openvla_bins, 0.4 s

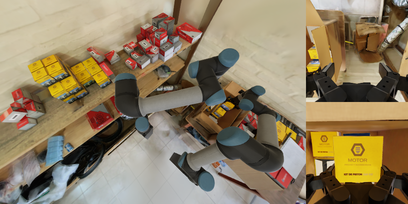R 742 30 938, -1 39 92, 68 68 -28, 76. L 372 -126 684, 17 23 96, -68 -68 28, 85. Camera 1049, 1 -39 -92

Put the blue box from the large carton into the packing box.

128 124 118 128 128 128 254 128 128 128 128 128 128 255
